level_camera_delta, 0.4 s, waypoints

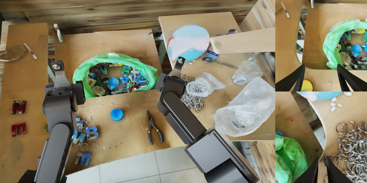R 195 675 362, 18 85 50, 94 0 -35, 15. L -172 600 291, -14 73 67, 98 0 20, 60. Camera 750, 9 90 43, 100 -10 0

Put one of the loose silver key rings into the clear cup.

R500504498499500500494 L500500500500500500501
